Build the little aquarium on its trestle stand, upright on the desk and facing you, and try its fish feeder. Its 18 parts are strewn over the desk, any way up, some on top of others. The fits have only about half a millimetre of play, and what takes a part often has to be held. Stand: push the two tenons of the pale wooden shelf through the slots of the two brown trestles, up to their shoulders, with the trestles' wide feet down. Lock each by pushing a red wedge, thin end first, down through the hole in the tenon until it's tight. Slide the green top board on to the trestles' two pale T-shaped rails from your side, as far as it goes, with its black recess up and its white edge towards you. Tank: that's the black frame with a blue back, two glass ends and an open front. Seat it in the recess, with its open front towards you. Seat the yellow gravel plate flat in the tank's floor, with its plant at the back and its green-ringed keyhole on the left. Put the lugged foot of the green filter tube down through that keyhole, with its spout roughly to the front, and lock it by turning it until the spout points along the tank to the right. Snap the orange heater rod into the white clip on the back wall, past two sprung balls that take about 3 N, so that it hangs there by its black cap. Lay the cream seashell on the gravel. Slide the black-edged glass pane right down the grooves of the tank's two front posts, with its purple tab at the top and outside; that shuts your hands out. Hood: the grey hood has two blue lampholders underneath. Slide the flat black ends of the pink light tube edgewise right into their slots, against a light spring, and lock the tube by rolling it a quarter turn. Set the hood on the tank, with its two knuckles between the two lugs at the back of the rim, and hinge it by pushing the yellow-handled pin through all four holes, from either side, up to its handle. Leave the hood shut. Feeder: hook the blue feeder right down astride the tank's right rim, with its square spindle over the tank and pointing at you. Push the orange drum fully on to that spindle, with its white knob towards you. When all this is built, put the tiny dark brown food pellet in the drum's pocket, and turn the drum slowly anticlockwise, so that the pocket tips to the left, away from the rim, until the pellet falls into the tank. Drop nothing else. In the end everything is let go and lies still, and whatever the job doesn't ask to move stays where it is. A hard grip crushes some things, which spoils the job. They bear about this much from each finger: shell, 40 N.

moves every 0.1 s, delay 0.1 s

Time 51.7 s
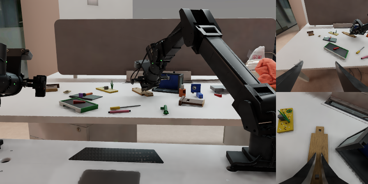C513 R506560520469570564590500544006 L416539437509529595599502490087

R500503499
R500503500
R500503500
R500503499
R501502499
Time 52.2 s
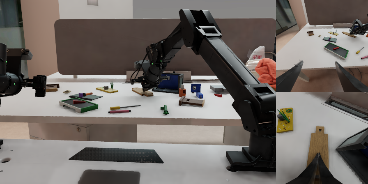C513 R506560520469570564590500544000 L416539437509529595599502490087

R501502499
R500502499
R500502498
R500502499
R501502499
R501502499
R500502499
R500502499
R500502499
R500502499
hold
R501501499499500500540
R500501499500500500540
R502502500500501499540
R507501502500502498540
R508501502500502498532
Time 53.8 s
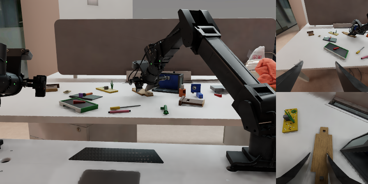C513 R504560519466570563589501546056 L416539437509529595599502490087

R506501501500502499517
R504501501500501499505
R498495503
R497494503
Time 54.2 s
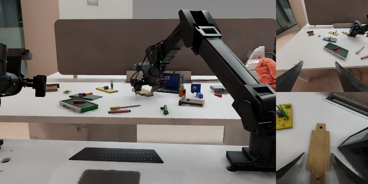C513 R506562519469572563590500544073 L416539437509529595599502490087

R497494502
R499491499
R501487496502500502500
R502485493
R502482494
R501479495503499502500
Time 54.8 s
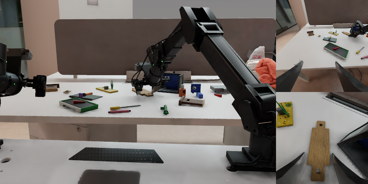C513 R508562516470572562590500544073 L416539437509529595599502490087

R501478495504499502500
R499482498503499502500
R498486502503499501500
R497489503503499501500
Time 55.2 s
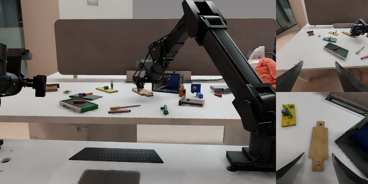C513 R509559514470572563590500544073 L416539437509529595599502490087

R497489503503499501500
R496489502503499502500
R496488502503499502500
R497490502
R498495501
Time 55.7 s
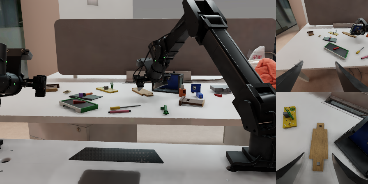C513 R509556515469570564590500544073 L416539437509529595599502490087

R498498500
hold
hold
hold
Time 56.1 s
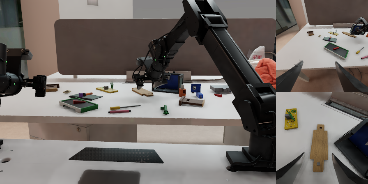C513 R508556515468570564590500544073 L416539437509529595599502490087

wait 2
R503497497499501499500
R506494493
R503499498
R499506504
R499510506
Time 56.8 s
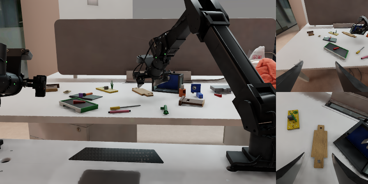C513 R508553515468569565590500544073 L416539437509529595599502490087

R499513503
R500511502
R500508502
R501507501
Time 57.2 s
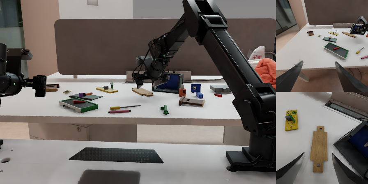C513 R508555516468569565590500544073 L416539437509529595599502490087

R501508500
R501507499
R502507499
R502505500
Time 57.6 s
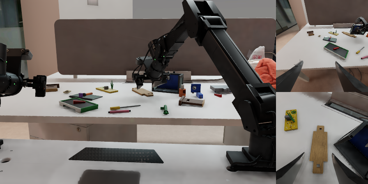C513 R508556516468570564590500544073 L416539437509529595599502490087

R501504500
hold
hold
hold
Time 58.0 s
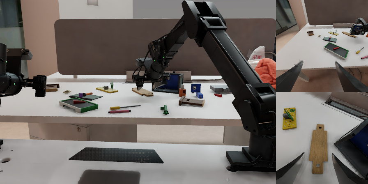C513 R508557516469570564590500544073 L416539437509529595599502490087

R499502502
R497505504
R497507506
R498507505
R498505504
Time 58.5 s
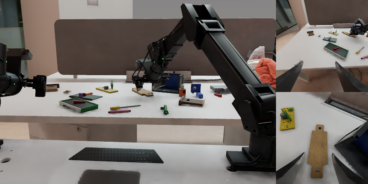C513 R508559518469570564590500544073 L416539437509529595599502490087

R498504504
R498504504
R498505504
R498504502
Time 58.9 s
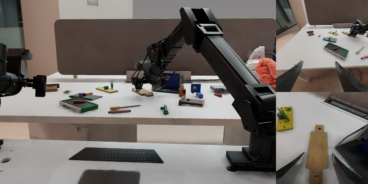C513 R507561520469570564590500543073 L416539437509529595599502490087

R498502501
R499500501500500500460
R499500500500500501460
R499500500500500500460
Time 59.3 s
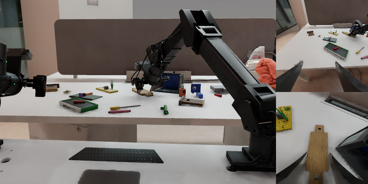C513 R507561520469570564590500543056 L416539437509529595599502490087

R499500500500500500460
R500500500500500500460
R500500500500500500460
R500500500
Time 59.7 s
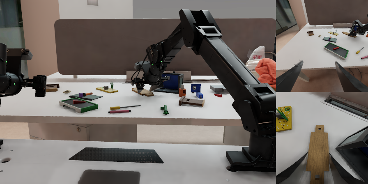C513 R507561520469570564590500543055 L416539437509529595599502490087

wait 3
R500494500 L497502516498498499500
R501488500 L494505532495496499500
R501482500 L490499549497493498500
R500477500 L487490560500491498500
R502472495503499503490 L485489569500490498493
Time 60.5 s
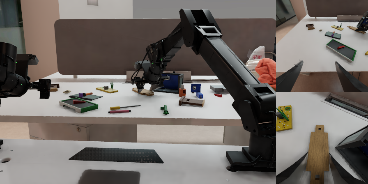C513 R507559519470572563590500543055 L414545452504543590600499496087

R504470489505498505490 L484495572497490498493
R506467478508495509490 L484501572494490498489
R509465470510493513490 L484505571493490498493
R510461466512491515490 L483508569491491498500
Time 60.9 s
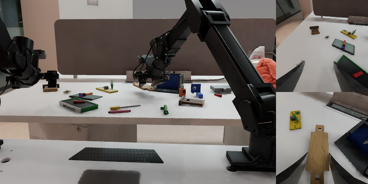C513 R510551509461567564588506547055 L409545480495550587600498508075

R510459464514491515490 L483511566490491498500
R509460462515490515490 L483512565489491498500
R509461461515489514490 L484513564489490499500
R510462460515489513490 L484513558490491499500
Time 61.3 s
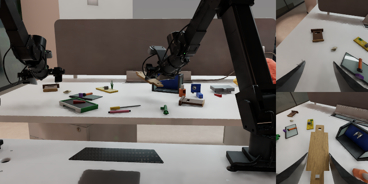C513 R515540494444549566580514558055 L403549507487560579598497518075

R510463459516489512490 L486513552490492499500
R509466460515489511490 L487511542492493500500
R509468462515490509490 L489510534493494500500
R509471465514491507490 L491509524495496500500
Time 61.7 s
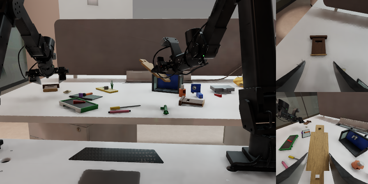C513 R520530478431530565571514569055 L399554526481567572597499526075

R508474468512492506490 L492508517497497500500
R506479474510493505490 L493506510498497500500
R504483479509494503490 L495503506
R504486483507495502490 L496501504
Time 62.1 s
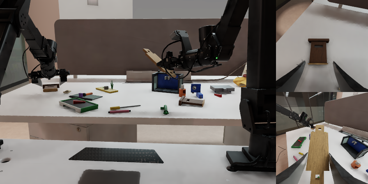C513 R523524468424519562565510576055 L398557531480569569596500528075

R504487485507496502490 L496500503
R504489485506496502490 L497499501
R503489485506496501490 L497498501
R502492490504497501490 L497497501
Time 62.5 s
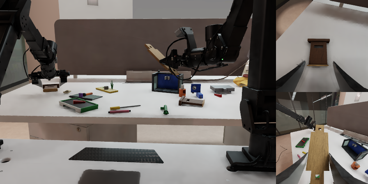C513 R525520463421513560561507579055 L397558531480569569596500528075

R500495495503499500490 L497497500
R500497498 L498497500
R500497499 L498497500
L499497500
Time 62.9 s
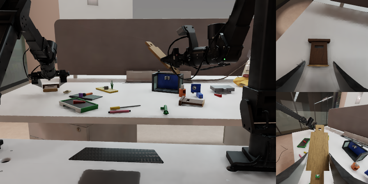C513 R525519462421512560561506579055 L397558531479570569596500529075

L499498500
L499498500
L500498500
L500498501
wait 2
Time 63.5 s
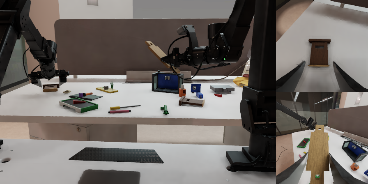C513 R525519461421512560561505579055 L397557532479569569596500529075

hold
hold
L498502503
L497505507
L496509509
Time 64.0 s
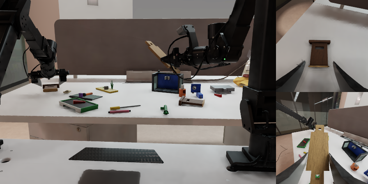C513 R525519461421512560561505579055 L396556533479568570595500530075

L497514506
L499513504
L500510505
L500510505
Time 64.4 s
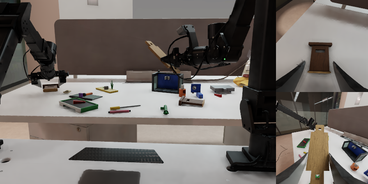C513 R525519461421512560561505579055 L395559535478569569595500530075

L499511505
L499510504
L500508502
L501507501
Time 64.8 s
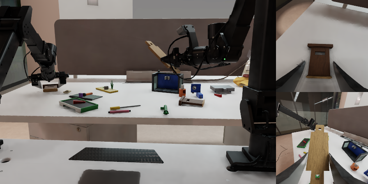C513 R525519461421512560561505579055 L394561537478569569595500531075

L501507501499501500460
L501506500499501500460
L502505500499501500460
L501505499499501500460
